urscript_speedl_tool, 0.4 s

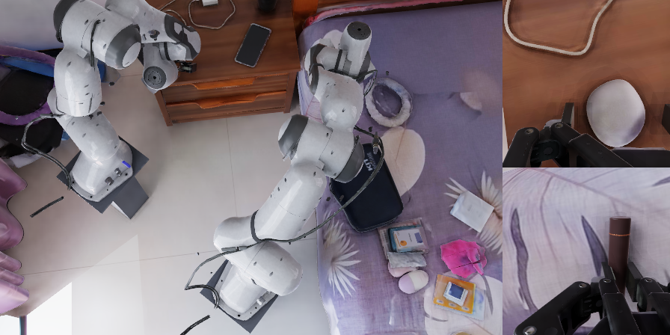R 310 1829 871, 1 100 1, 15 -1 99, 19. L -257 1850 951, 8 82 56, 99 0 -14, 88. Camera 2303, 0 96 29, 100 0 0

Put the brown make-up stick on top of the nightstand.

speedl(in_tool([0.033, 0.004, -0.111, 0.00, 0.00, -0.07]), a=5) # right
rq_move(255) # right
speedl(in_tool([0.055, -0.023, -0.118, 0.00, 0.00, 0.00]), a=5) # left
rq_move(0) # left
